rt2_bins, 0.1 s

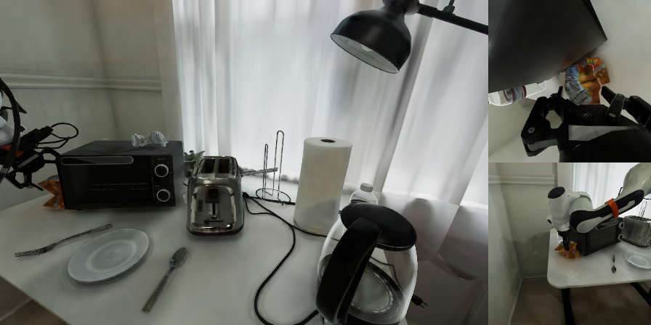R 544 586 90, 44 -19 -88, -89 7 -46, 84. Camera 152 -275 416, 89 31 -34, 34 -94 2

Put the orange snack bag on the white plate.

0 129 128 126 127 128 128 0
